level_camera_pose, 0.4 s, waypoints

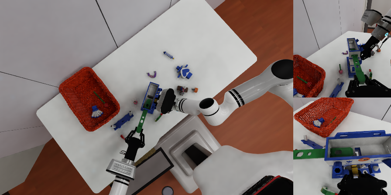R 51 754 53, -49 86 16, 32 1 95, 16. L -38 683 -91, 27 50 83, 95 2 -32, 22. Camera 825, 0 100 9, 100 0 0
R513688263451586516532501595016 L490671227527550583595502468022

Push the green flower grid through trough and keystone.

R513687264451586516532500595000 L490671227527550583595502468000
